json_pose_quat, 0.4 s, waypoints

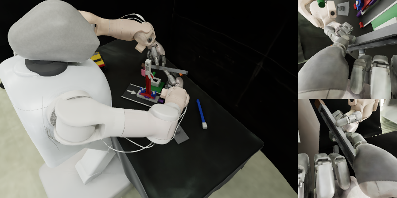R 556 8 139, -3 99 13, -68 -12 73, 37, tips -48 -74 200, -45 -120 199, -22 -78 97, -3 -80 91, 16 -85 80. L 545 55 135, -47 -65 -60, 69 16 -71, 20, tips -41 82 194, -41 112 195, -25 78 97, -3 80 93, 15 86 83. Camera -18 -594 950, 36 49 -79, 80 -61 -1
{"right": {"position": [0.556, 0.008, 0.139], "rotation": [0.263, -0.252, 0.611, 0.703], "gripper": 0.037, "thumb": [-0.048, -0.074, 0.200], "index": [-0.045, -0.120, 0.199], "middle": [-0.022, -0.078, 0.097], "ring": [-0.003, -0.080, 0.091], "little": [0.016, -0.085, 0.080]}, "left": {"position": [0.545, 0.055, 0.135], "rotation": [0.030, -0.471, -0.761, 0.445], "gripper": 0.020, "thumb": [-0.041, 0.082, 0.194], "index": [-0.041, 0.112, 0.195], "middle": [-0.025, 0.078, 0.097], "ring": [-0.003, 0.080, 0.093], "little": [0.015, 0.086, 0.083]}}

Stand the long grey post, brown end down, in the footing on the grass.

{"right": {"position": [0.556, 0.028, 0.141], "rotation": [0.262, -0.252, 0.610, 0.704], "gripper": 0.036}, "left": {"gripper": 0.003, "thumb": [-0.042, 0.082, 0.194]}}
